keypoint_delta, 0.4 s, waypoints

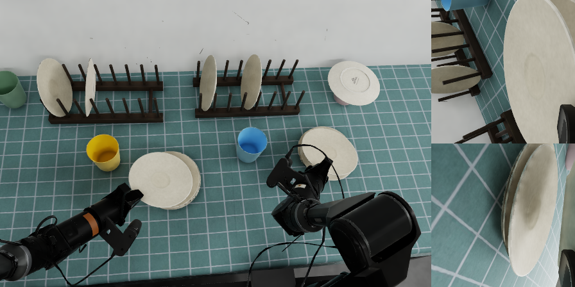R 327 817 322, 51 54 67, 31 -84 44, 3. L -111 803 236, 57 58 59, -41 82 -41, 3. Camera 910, 8 90 42, 100 -9 0

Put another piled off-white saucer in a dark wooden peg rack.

R508447513419504532427517526 L483438527439512526446525518
